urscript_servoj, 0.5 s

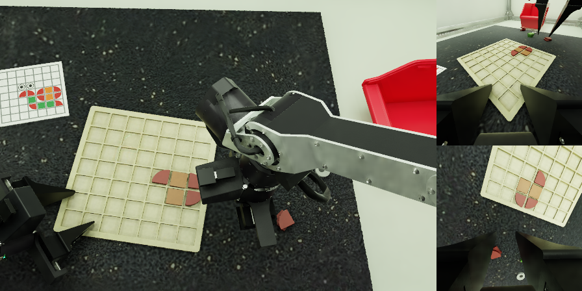R joints 39 99 57 -44 1 -59, 234 -109 46, 4 2 -100, 99 14 5, 36. L joints -15 99 7 50 31 29, 238 132 14, 47 -67 -58, -84 -55 -5, 54. Camera 9 3 691, 44 -11 -89, -5 -99 10
servoj([0.6830, 1.7225, 1.0005, -0.7766, 0.0223, -1.0267]) # right
rq_move(152) # right
servoj([-0.2641, 1.7241, 0.1255, 0.8755, 0.5356, 0.4980]) # left
rq_move(99) # left

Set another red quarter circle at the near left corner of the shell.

servoj([0.5420, 1.5958, 0.8639, -0.7801, 0.0121, -1.2736]) # right
rq_move(151) # right
servoj([-0.2564, 1.7478, 0.1100, 0.8014, 0.4942, 0.5103]) # left
rq_move(103) # left
